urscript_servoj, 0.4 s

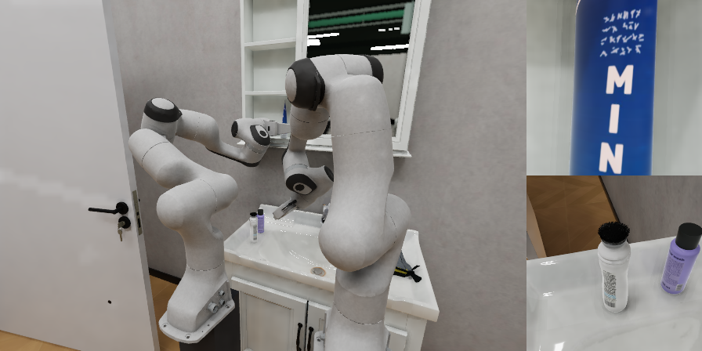R joints 66 11 -29 -141 103 148 -88, 391 117 139, 13 68 -73, 98 -20 -2, 66. L joints -96 -59 83 -132 8 205 96, 643 213 481, 89 -45 -1, -45 -89 0, 33. Camera -506 -207 567, 88 40 -26, 42 -91 0
servoj([1.1606, 0.1980, -0.5035, -2.4576, 1.7988, 2.5747, -1.5296]) # right
rq_move(40) # right
servoj([-1.6788, -1.0301, 1.4524, -2.3079, 0.1470, 3.5710, 1.6755]) # left
rq_move(148) # left

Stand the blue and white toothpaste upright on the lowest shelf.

servoj([1.1587, 0.2395, -0.4974, -2.4277, 1.8382, 2.5417, -1.5825]) # right
rq_move(34) # right
servoj([-1.6848, -1.0471, 1.4546, -2.3143, 0.1585, 3.5837, 1.6814]) # left
rq_move(162) # left
